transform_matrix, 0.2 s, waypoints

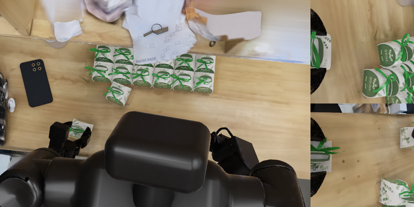R 161 -37 72, 10 58 -81, 98 -17 0, 50. L 159 281 71, 63 -13 -76, -21 -98 0, 54. Camera 44 1 1267, 19 2 -98, 10 -99 0
right matrix: 0.139 0.985 0.103 0.161 0.795 -0.173 0.581 -0.037 0.590 0.001 -0.807 0.072; gripper: 0.050
left matrix: 0.747 -0.207 0.632 0.159 -0.161 -0.978 -0.131 0.281 0.645 -0.004 -0.764 0.071; gripper: 0.054

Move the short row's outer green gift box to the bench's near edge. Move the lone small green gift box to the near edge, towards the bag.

right matrix: 0.137 0.985 0.105 0.162 0.795 -0.173 0.581 -0.037 0.591 0.004 -0.807 0.069; gripper: 0.077
left matrix: 0.747 -0.209 0.631 0.160 -0.162 -0.978 -0.132 0.280 0.645 -0.003 -0.764 0.069; gripper: 0.077
